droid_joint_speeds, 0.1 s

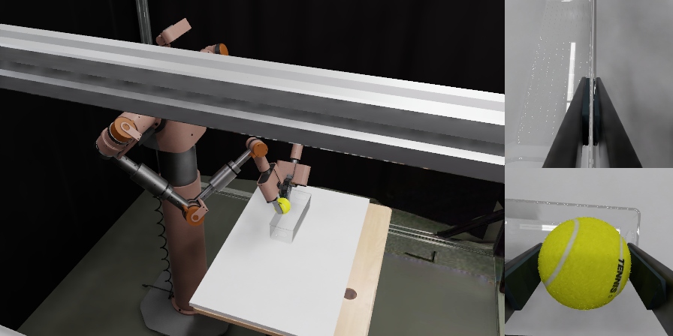R joints 136 -102 -130 -82 6 105 41, 471 -36 129, 42 2 -91, 3 -100 -1, 65. L joints -115 -71 144 -95 -57 63 46, 450 99 56, 0 -65 -76, -100 4 -4, 2. Camera 865 -1476 1328, -28 78 -56, 94 34 0

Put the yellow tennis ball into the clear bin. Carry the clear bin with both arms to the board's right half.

[0.14, 0.02, -0.28, 0.41, 0.15, -0.34, 0.36, 0.32, 0.00, 0.00, 0.00, 0.00, 0.00, 0.00, 0.00, 1.00]
